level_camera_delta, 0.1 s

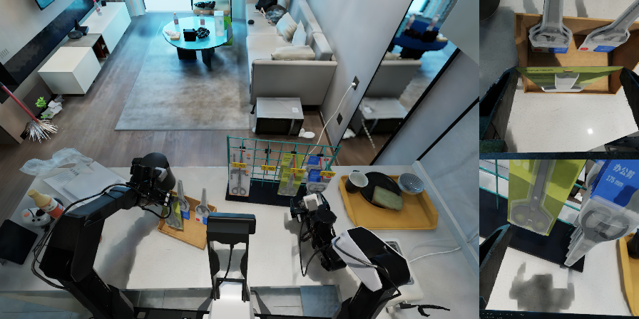R 260 779 422, 2 31 95, 95 -29 7, 100. L -263 788 439, 23 84 50, 95 -8 -32, 83. Camera 1051, 1 79 62, 100 -1 0

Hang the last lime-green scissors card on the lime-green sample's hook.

R470502496500489486501 L519484493498491487460
